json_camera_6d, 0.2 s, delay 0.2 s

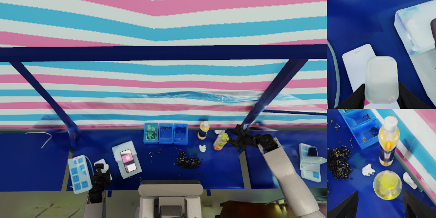R 375 158 1230, -60 -3 80, 54 -75 38, 56. L -350 372 1315, -5 -29 95, 100 -5 4, 41. Camera 1421, 0 -46 -89
{"right": {"position": [0.375, 0.158, 1.230], "rotation": [-0.589, -0.661, -0.465, 0.543, -0.750, 0.379], "gripper": 0.056}, "left": {"position": [-0.350, 0.372, 1.315], "rotation": [-0.035, -0.955, -0.296, 0.998, -0.048, 0.037], "gripper": 0.041}}

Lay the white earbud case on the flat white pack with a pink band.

{"right": {"position": [0.386, 0.156, 1.233], "rotation": [-0.589, -0.668, -0.456, 0.557, -0.743, 0.370], "gripper": 0.056}, "left": {"position": [-0.378, 0.389, 1.350], "rotation": [-0.178, -0.934, -0.309, 0.968, -0.223, 0.117], "gripper": 0.030}}
